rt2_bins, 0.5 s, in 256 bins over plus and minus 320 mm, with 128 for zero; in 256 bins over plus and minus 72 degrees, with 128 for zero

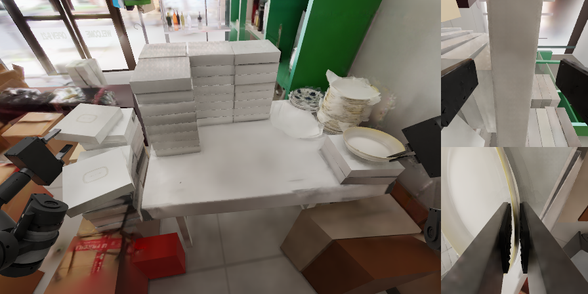R 590 -591 138, 46 17 -87, -82 -30 -49, 5. L 699 610 130, 100 -10 0, 0 0 100, 71. Base. Head 0 44. Camera 146 -2 614, 72 0 -69, 0 -100 0

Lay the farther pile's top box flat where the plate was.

0 128 127 124 128 128 128 255 137 125 128 128 128 128 61 128 128 128 128 128
